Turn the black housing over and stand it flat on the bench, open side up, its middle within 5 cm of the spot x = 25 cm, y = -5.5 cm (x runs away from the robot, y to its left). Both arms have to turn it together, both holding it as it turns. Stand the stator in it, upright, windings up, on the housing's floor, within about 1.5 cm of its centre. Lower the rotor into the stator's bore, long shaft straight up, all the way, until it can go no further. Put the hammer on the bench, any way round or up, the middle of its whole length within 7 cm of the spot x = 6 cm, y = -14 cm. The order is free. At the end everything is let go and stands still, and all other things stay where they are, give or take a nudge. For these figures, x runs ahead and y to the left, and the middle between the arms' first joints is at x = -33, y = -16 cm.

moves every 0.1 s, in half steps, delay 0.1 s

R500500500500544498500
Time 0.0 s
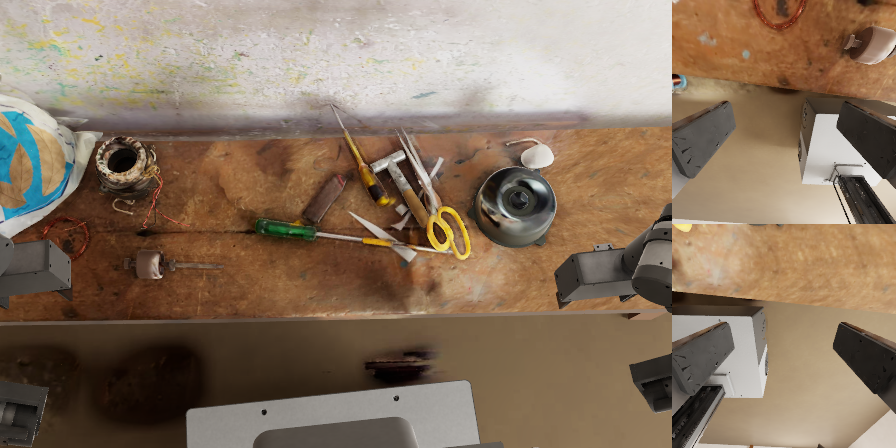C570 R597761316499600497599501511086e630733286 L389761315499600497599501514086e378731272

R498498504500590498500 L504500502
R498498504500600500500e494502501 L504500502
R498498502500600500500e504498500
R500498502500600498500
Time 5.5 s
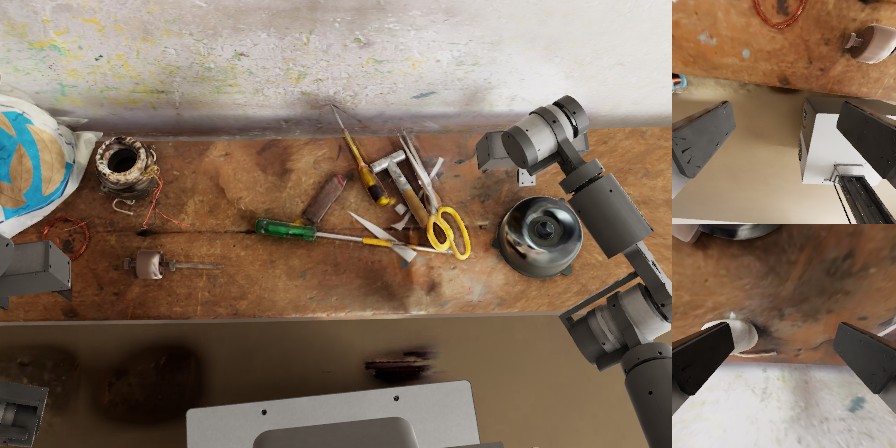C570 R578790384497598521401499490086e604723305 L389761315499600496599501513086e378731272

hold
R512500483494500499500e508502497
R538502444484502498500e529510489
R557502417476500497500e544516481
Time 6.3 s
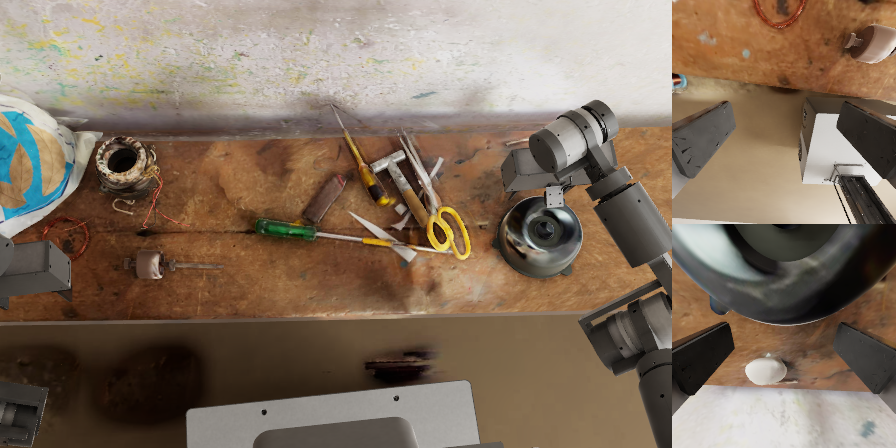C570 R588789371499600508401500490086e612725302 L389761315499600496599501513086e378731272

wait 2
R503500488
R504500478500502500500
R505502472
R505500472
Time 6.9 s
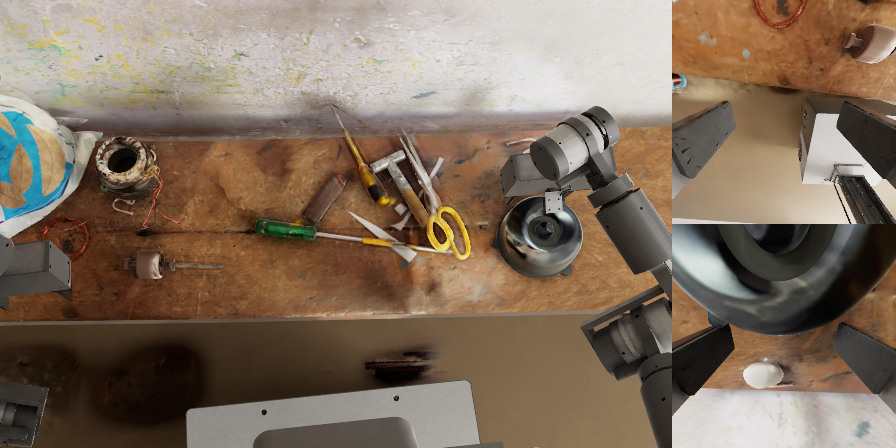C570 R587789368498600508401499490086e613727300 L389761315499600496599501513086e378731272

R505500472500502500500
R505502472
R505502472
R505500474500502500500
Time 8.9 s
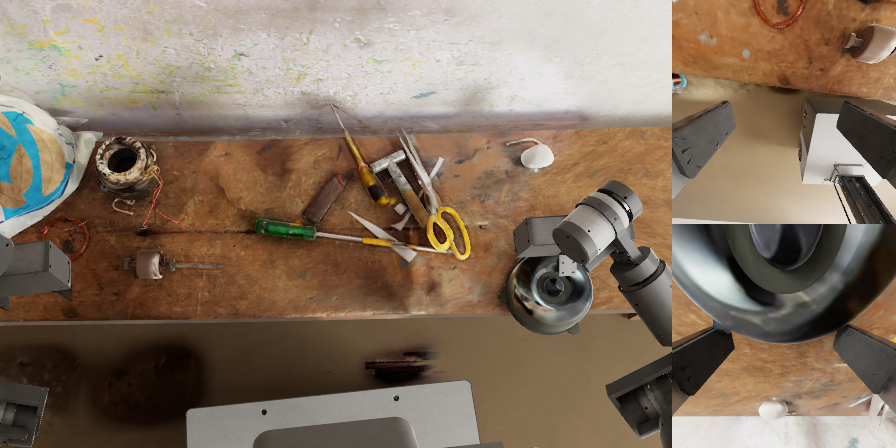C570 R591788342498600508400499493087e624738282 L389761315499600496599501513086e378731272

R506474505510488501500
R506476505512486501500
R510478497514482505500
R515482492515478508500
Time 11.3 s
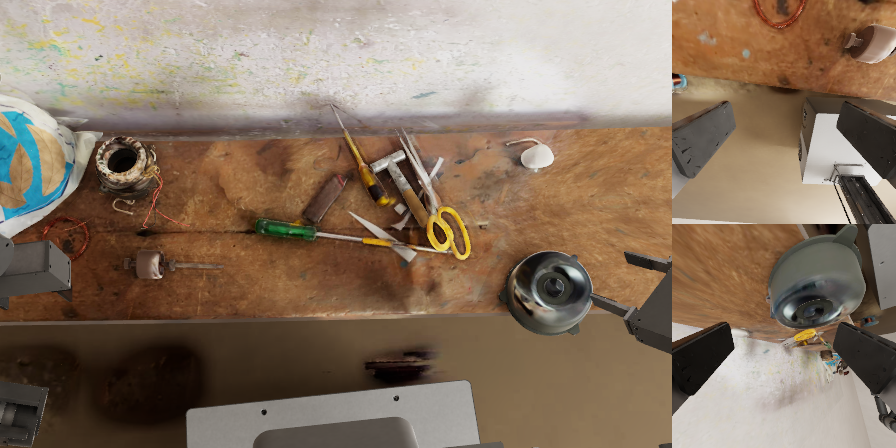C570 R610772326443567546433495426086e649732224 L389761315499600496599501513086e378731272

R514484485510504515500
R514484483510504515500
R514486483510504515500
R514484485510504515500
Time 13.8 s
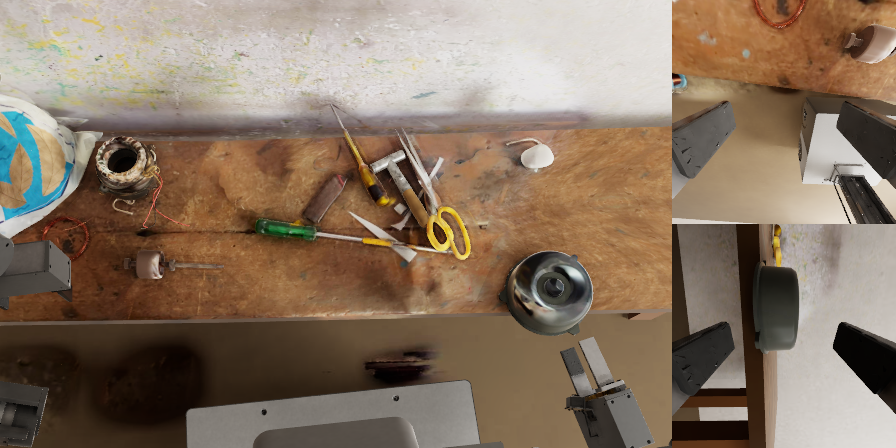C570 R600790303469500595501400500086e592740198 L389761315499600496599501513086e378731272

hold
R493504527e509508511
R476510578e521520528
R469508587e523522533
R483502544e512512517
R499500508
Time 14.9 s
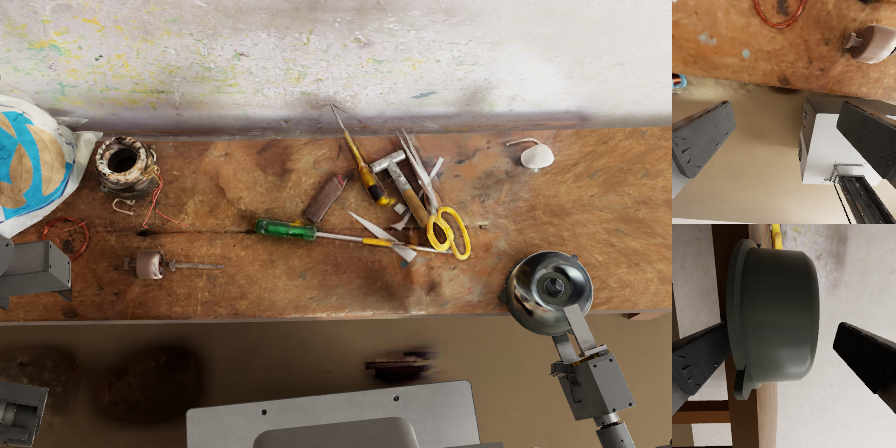C570 R595791316469499595501400500064e595743202 L389761315499600496599501513086e378731272

R500500500500500500460
R500500500500500500460
R500500500500500500460
R500500500500500500460
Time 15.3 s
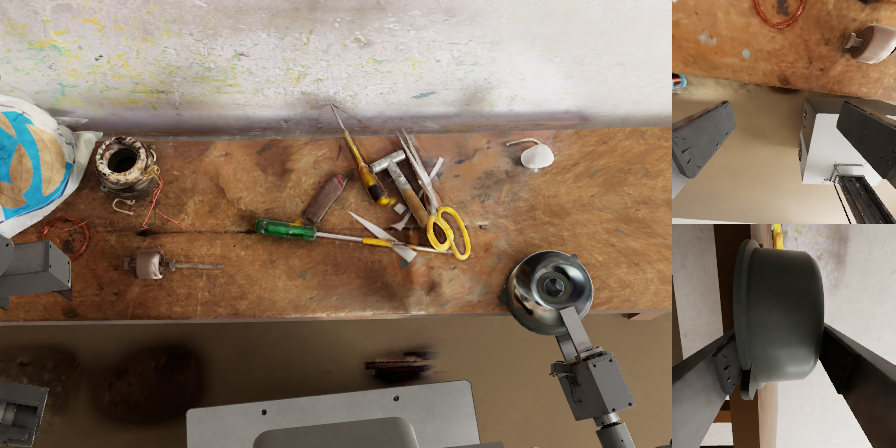C570 R595791316469500595501400500051e595743202 L389761315499600496599501513086e378731272

hold
R500490500
R500480500
R498476502500490500490
R496478504500482500490e555496496
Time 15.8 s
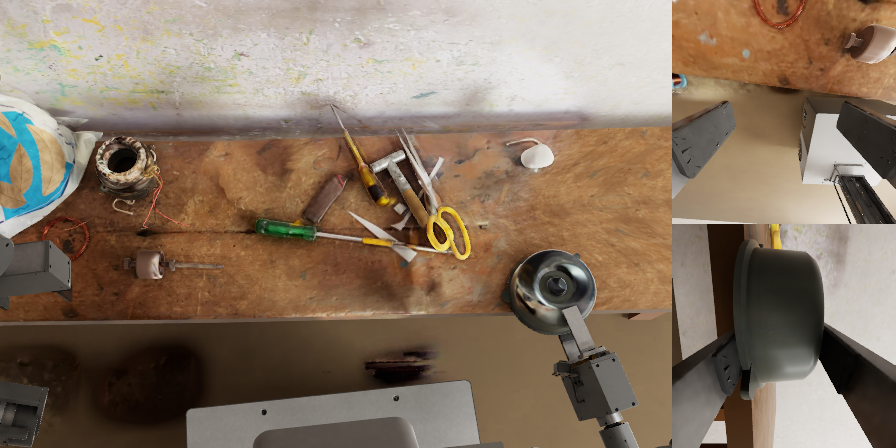C570 R595789316468500595501400500051e597742201 L389761315499600496599501513086e378731272

R495478508500476500490e574500506
R495478510500470500490
R497478510500468500490
R495478510500470500490
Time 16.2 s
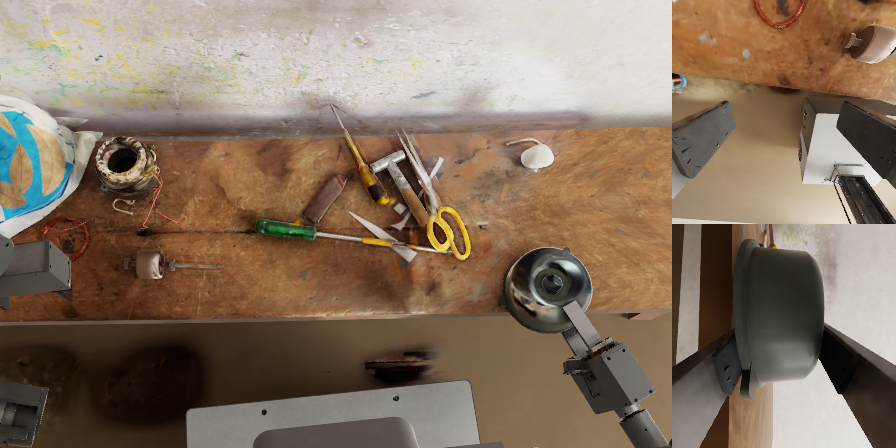C570 R594784317448501585501400502051e612742204 L389761315499600496599501513086e378731272

R495478508502470498490
R495478508502468500490
R497478510500470500490
R497478510500470498490
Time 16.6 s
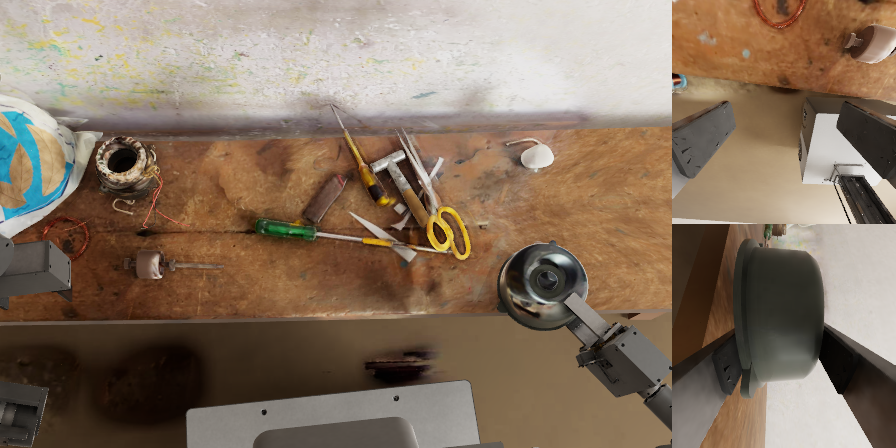C570 R593780319432500573501400501051e625743211 L389761315499600496599501513086e378731272

R497476510500468500490
R497476510500468500490
R497486506502482500490
R500496502
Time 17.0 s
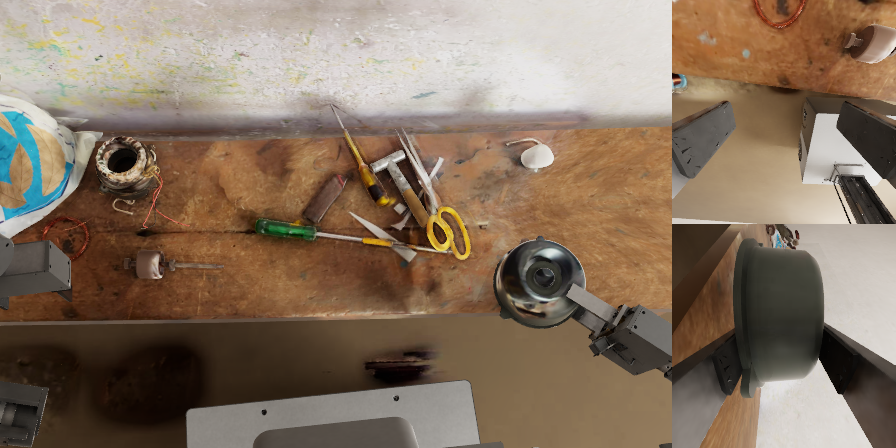C570 R592776321417500556501400501051e635743222 L389761315499600496599501513086e378731272

hold
hold
hold
hold
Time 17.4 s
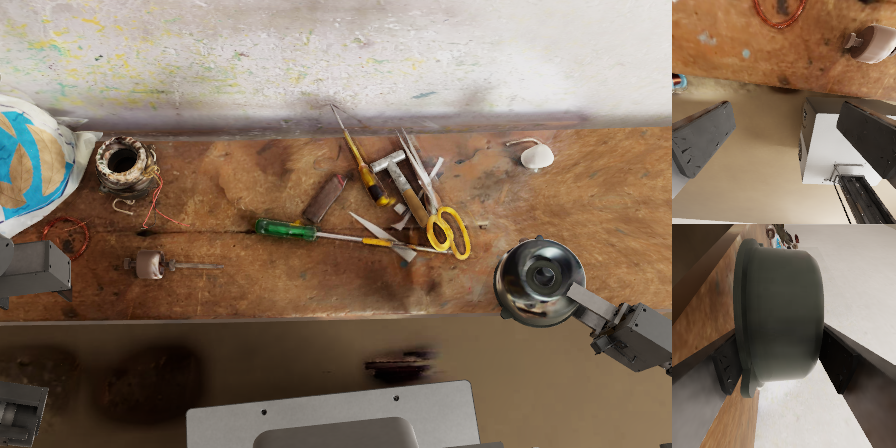C570 R592776321417500555501400501051e635743224 L389761315499600496599501513086e378731272

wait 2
R491496507e500502504
R467484523500494504490e496508520
R435464541499486508490e493514544
R408442557501482510490e490518561
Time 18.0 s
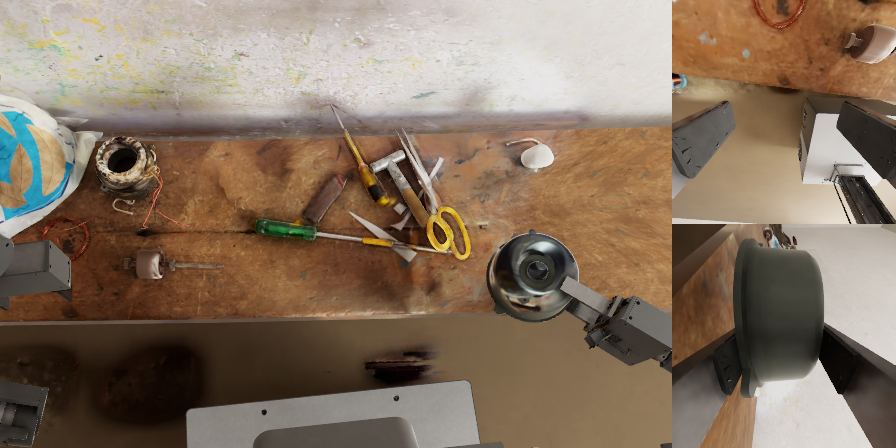C570 R585772326414498551504400502051e634744229 L389761315499600496599501513086e378731272

R381424564503476512490e483520581
R358400566503470514490e480518598
R345384554503468510490e477510608
R335366541505466507490e474500618
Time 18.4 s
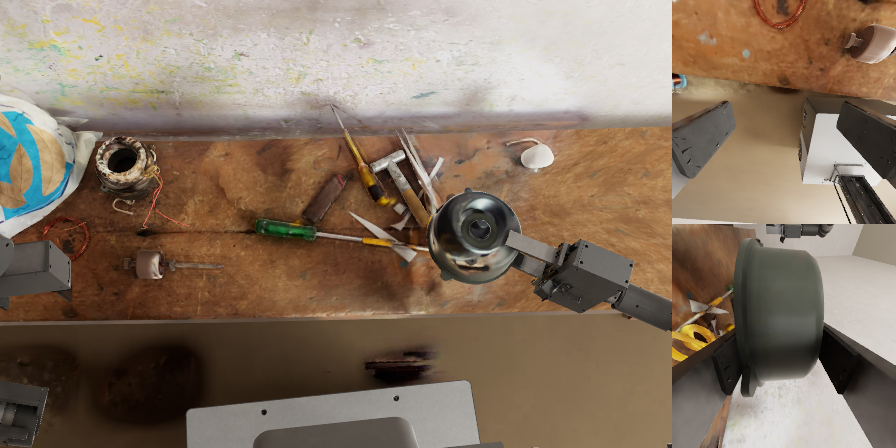C570 R556752339406489533513401503051e630747248 L389761315499600496599501513086e378731272

R333358519506464505490e471488624
R338356495506462501490e469476625
R346368472504464496490e469464621
R358380453505466492490e470454611
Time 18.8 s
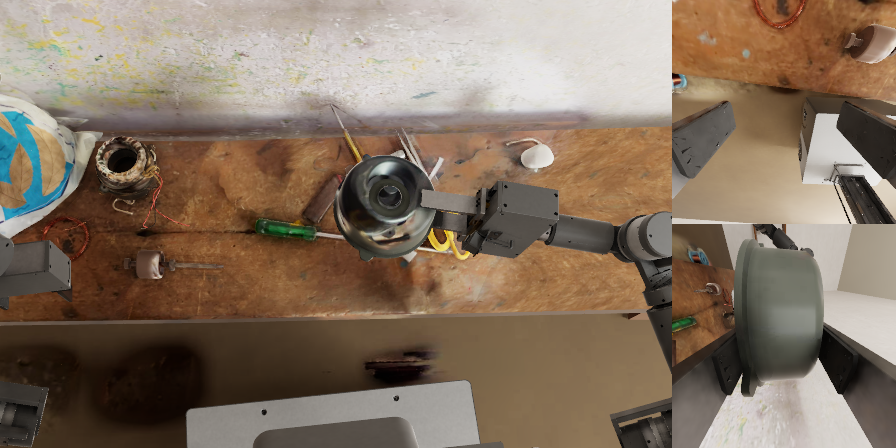C570 R521722339401487505513401505051e624743273 L389761315499600496599501513086e378731272

R374394438507470491490e469448603
R396420433507474489490e473446586
R415436433507478489490e474446574
R434452441505484488490e478454556
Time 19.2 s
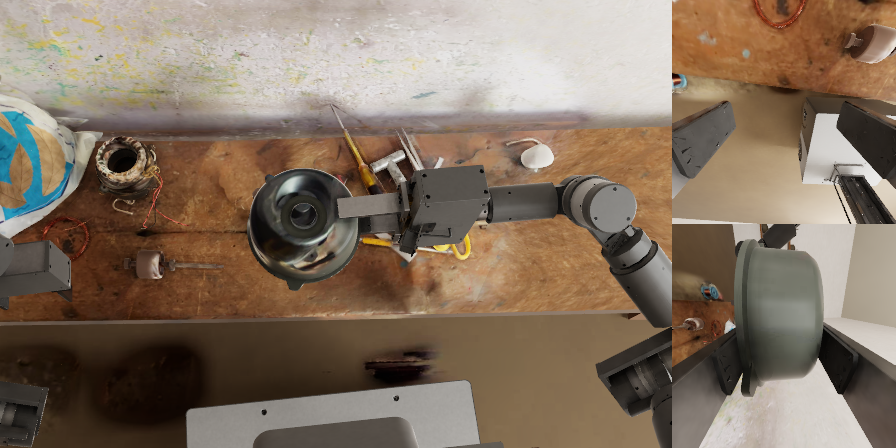C570 R500706327401495487505400503051e619734290 L389761315499600496599501513086e378731272

R454470455503488490490e484464541
R474484475502492496490e492478523
R491494493e497492508
hold
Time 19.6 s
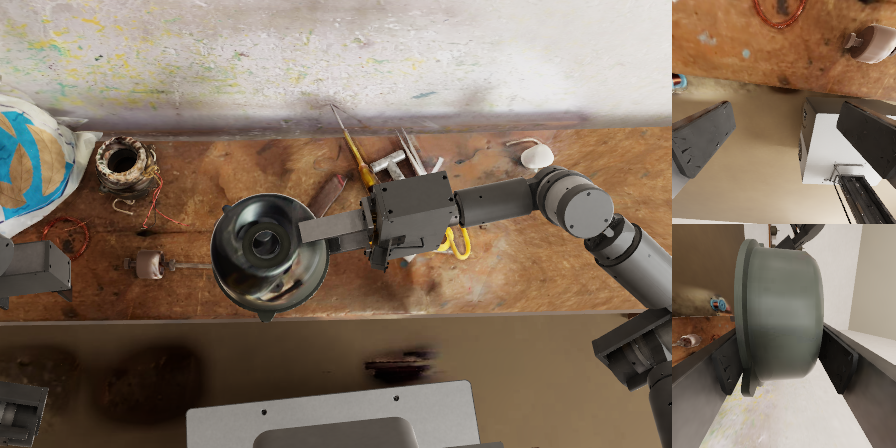C570 R491700318402500478500400502051e616727298 L389761315499600496599501513086e378731272

hold
hold
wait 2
L504502498e502500500
L519510494497502494500e504504498
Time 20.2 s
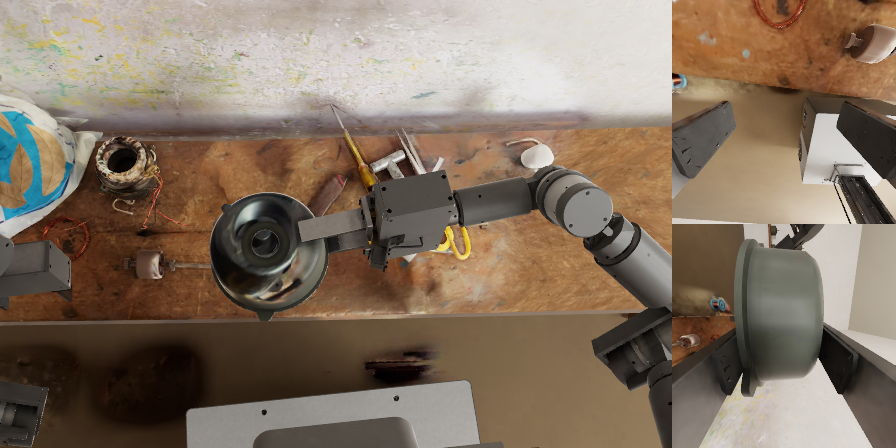C570 R491700319402500479500400502051e616727299 L389761315499600496599501514086e378731272

L537520490491502487500e506506497
L556528482486502480500e511510495
L573534474483504474500e513514493
L588534467479504470500e515516490
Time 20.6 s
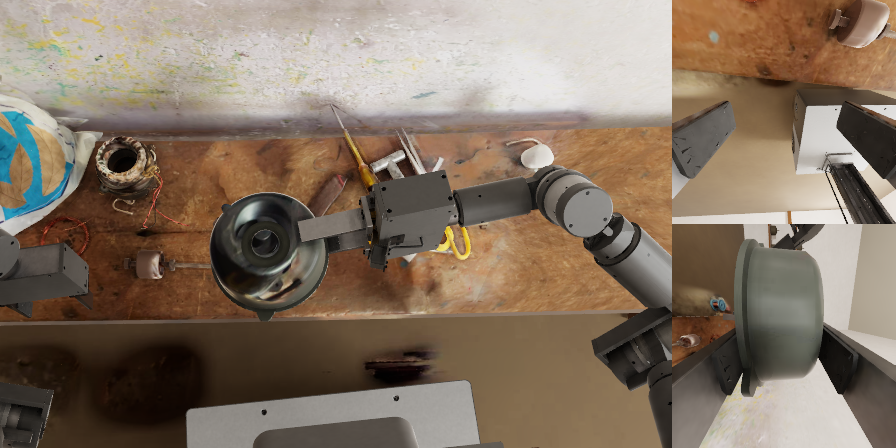C570 R491700319402500479500400502051e616727299 L401766311513598487599489512086e380733270

L603530457475502465500e517518488
L618524446470500459500e522522486
L627514439465500454500e524522484
L634498434461496452500e524522482
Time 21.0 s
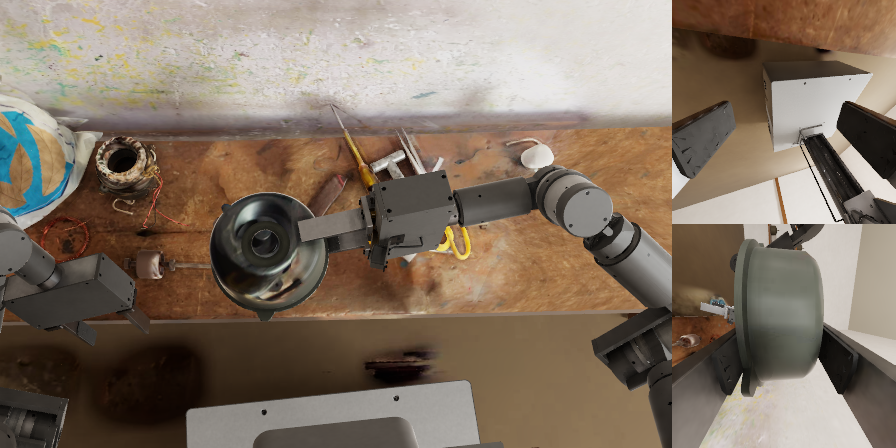C570 R491700319402500479500400502051e616727299 L425772300541585467591463517086e385738267

L636478430457494449500e526524479
L632458431453492449500e528524479
L625438437449490448500e529522477
L612422447447490448500e527522477
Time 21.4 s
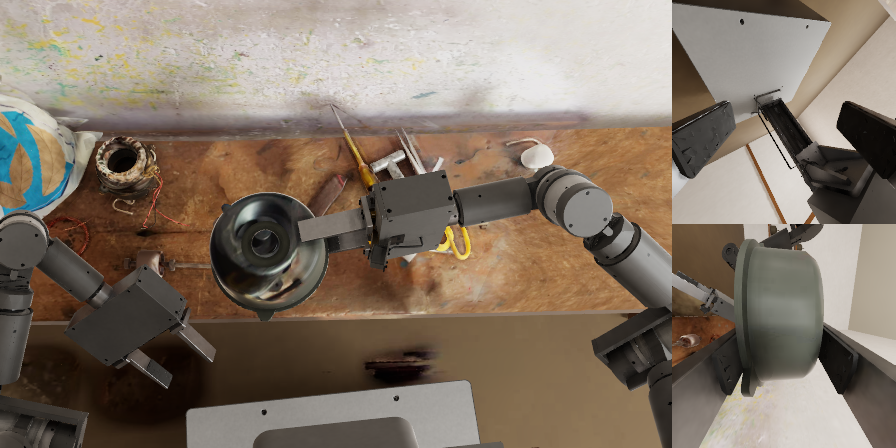C570 R491700319402500479500400502051e616727299 L453763286570548447571442540086e390742263

L599406462443488450500e529520477
L581396478441488452500e529520477
L565390495439488451500e529518477
L547390511439490453500e527516477
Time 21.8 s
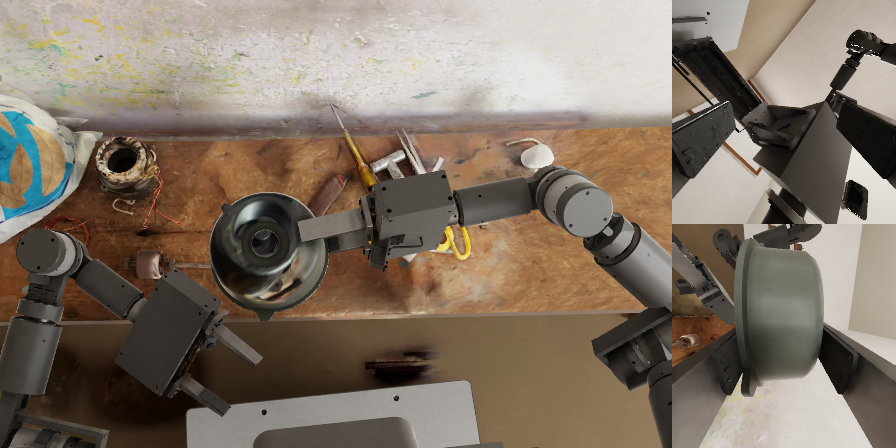C570 R491700319402500479500400502051e616727299 L472742281583493445544445572086e396747258

L527396527440490458500e527514477
L512408539444490462500e525514476
L501420548446492462500e524512478
L490436553451494465500e522510482
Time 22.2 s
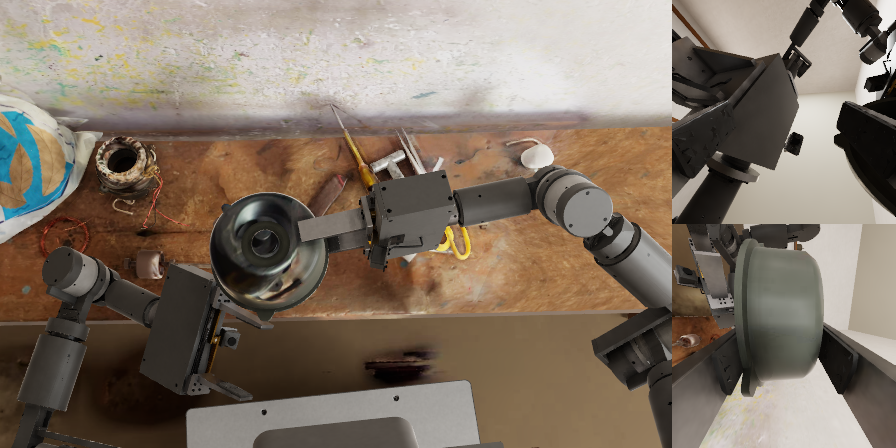C570 R491700319402500479500400502051e616727299 L476724287579453460526468591086e401749254

L484452553457494469500e518508484
L481462550463496474500e516506484
L481476542470498481500e513504489
L487484531479498486500e509504491
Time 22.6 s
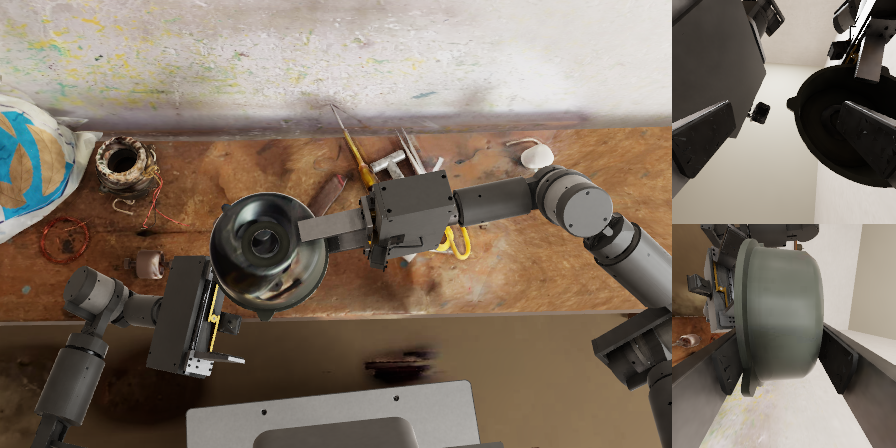C570 R491700319402500479500400502051e616727299 L473714298567428482519493598086e404751250

L492492517487498491500e505502494
L497498506e500500498
hold
hold
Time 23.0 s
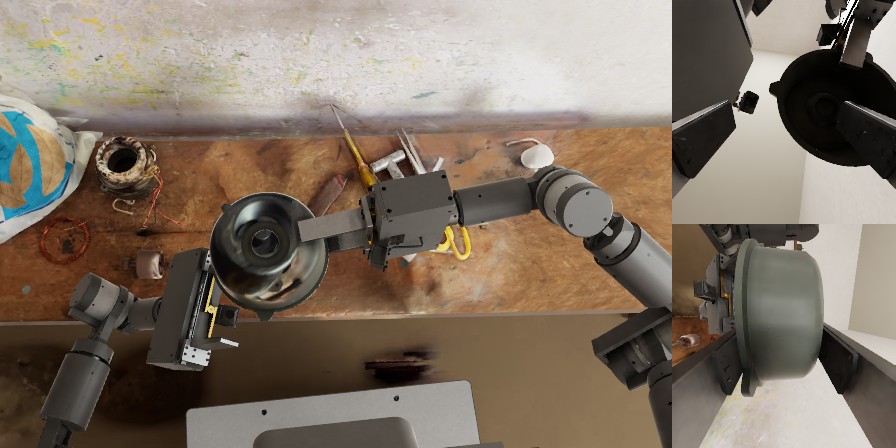C570 R491700319402500479500400502051e616727299 L471712302563423489517500599086e406752249

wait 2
L514488499e504500498
L543460492502500502500e515504492
L558438486e524506484
L545446489e522506486
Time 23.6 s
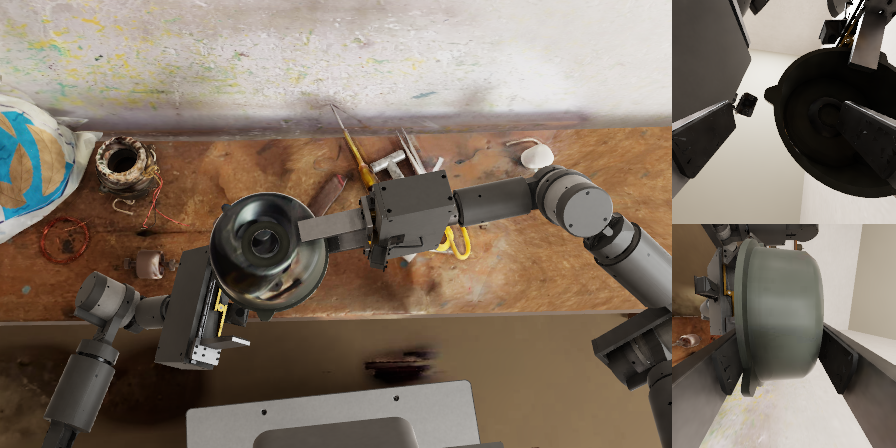C570 R491700319402500479500400502051e616727299 L478704301564424489517500599086e407752248

L519476494e509502495
L504496498
hold
hold
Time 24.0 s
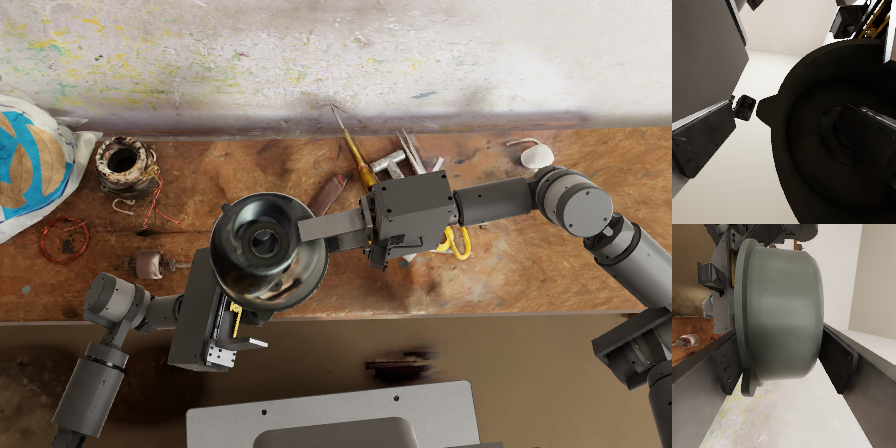C570 R491700319402500479500400502051e616727299 L481701300563424489517500599086e409753246

hold
L500500500498500498460
L500500500500500498460
L500500500500500500460
L500500500500500500460
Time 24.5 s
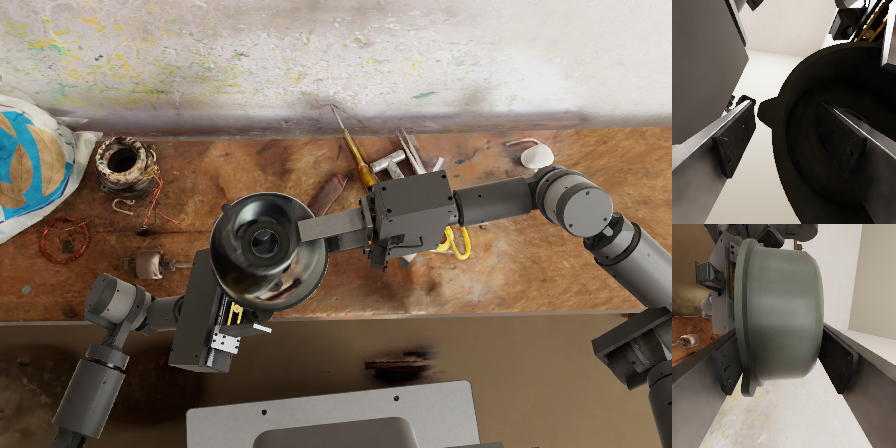C570 R491700319402500479500400502051e616727299 L481702300563423489517500599043e409753246

L500500500500500500466
L500500500500500500482
L500500500500500500493
L500500500500500500492
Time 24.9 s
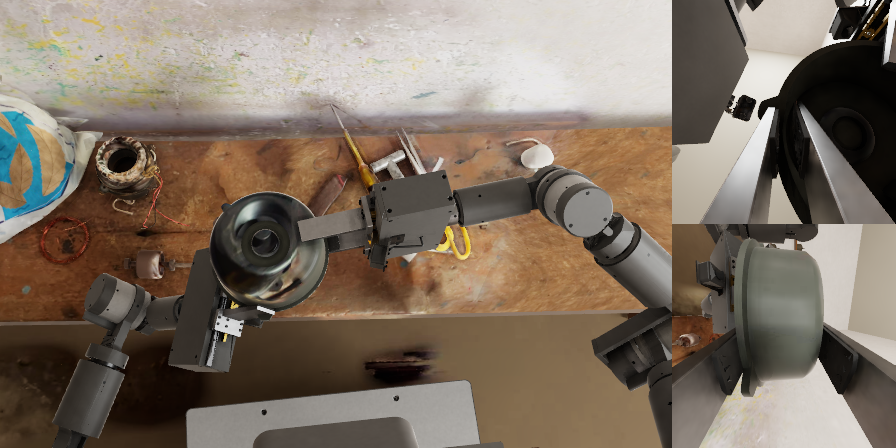C570 R491700319402500479500400502051e616727299 L481702300563423489517499599009e409753247

L500500500500500500492
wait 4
R498504496506500501490 L498506496506500501492
R499506492514500501490 L499512492512498503492
R497506488520498504490 L499516490520498504492
R495508485525496507490 L497522488524498504492e476486538
R495510485527496507490 L497524488525498507492e472484541
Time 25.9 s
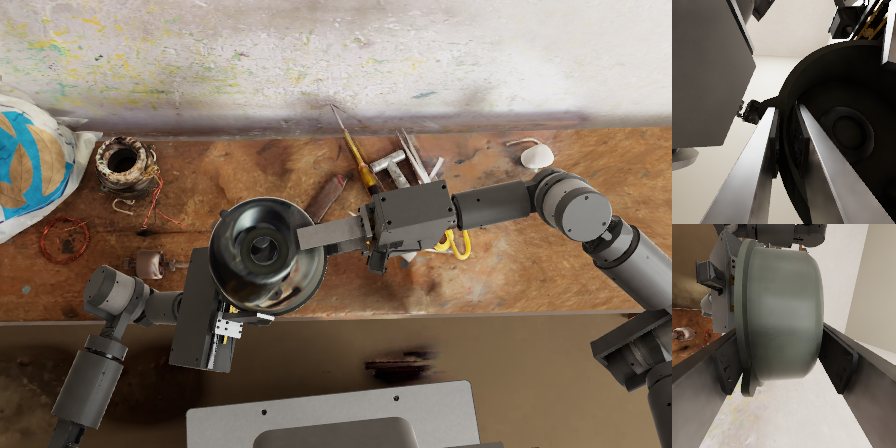C570 R491701316403500477503401487051e615728298 L481705298565427480514486598009e408751251

R495510485527498507490 L497524490525498509492
R495510485527498507490 L495524491527498507493
R495510487529498507490 L495524491527500507493
R495510487531498507490 L497524494529500509493
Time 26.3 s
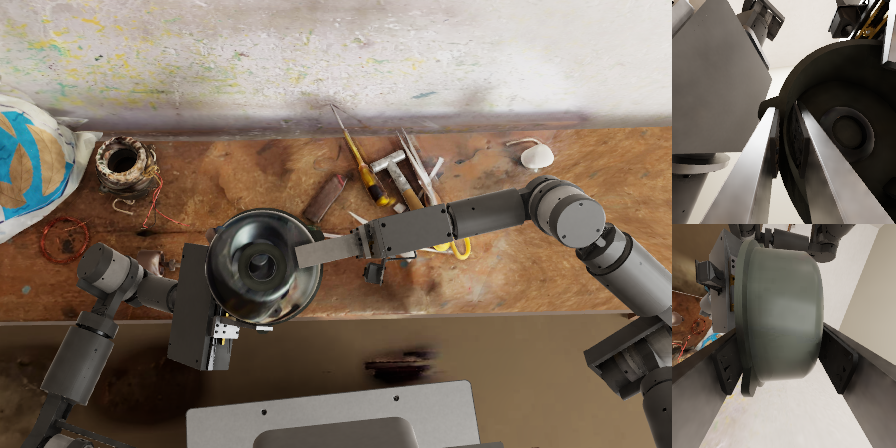C570 R490703314403500475507405470051e614731296 L480709296569434469514469594009e405748258

R495510487531498507490 L494526495531498509493
R495512487531498507490 L494526497531498509493
R495512487531498509490 L494526497531500509493
R495512489531498509490 L494526501531500511493e478470542
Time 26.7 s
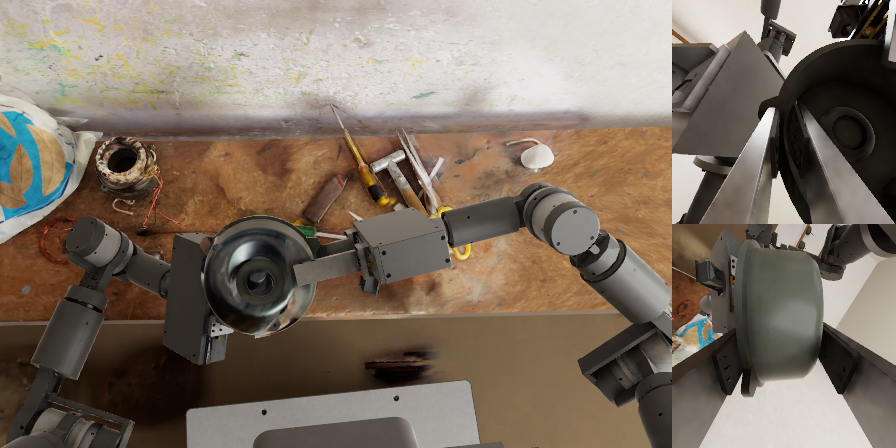C570 R489705311404500474515417446051e612733294 L479716295574450455515446583009e402742267

R497514490533498510490 L494524503531500511493e478470538
R497512492535498510490 L491526505533500512493
R495512493535500510490 L491526507533500510493
R495512493535500510490 L491524509535500510493
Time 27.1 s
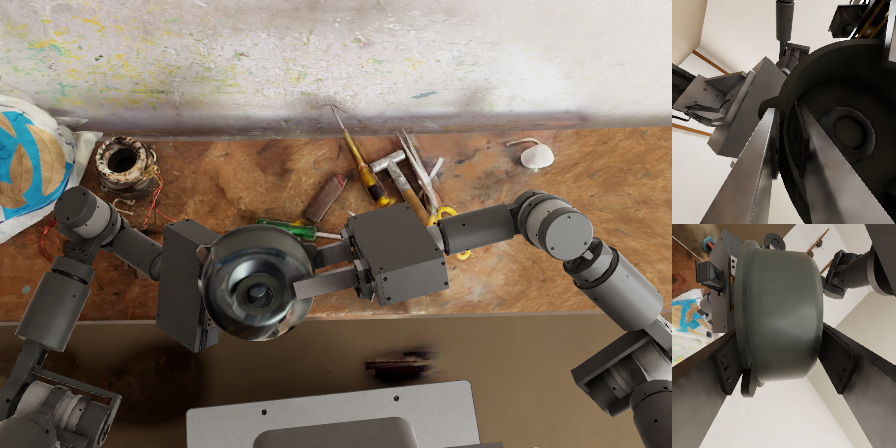C570 R488707309404500473520432429051e610736292 L477720296577466446518430570009e399737274

R497514494535500510490 L491522511535500512493
R496512496535500510490 L493522513535500512493
R496512498535500510490 L492520515535502512493
R496514498535502510490 L490518519533502512493
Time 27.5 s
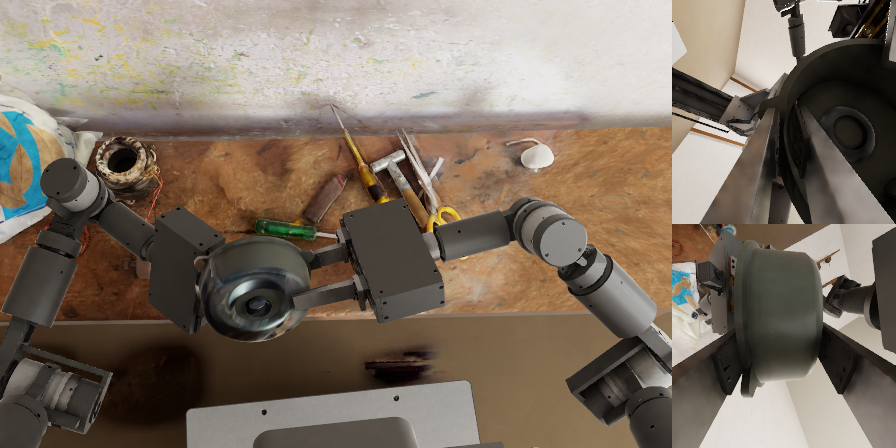C570 R487710307404500472525458413051e609738289 L475726299579490439525414546009e397729281

R496514500535502510490 L490518519533502512493
R496512502533502510490 L492516519533502510493
R498512502533502510490 L492514521533502510493
R498512502533502508490 L492512523533502510493
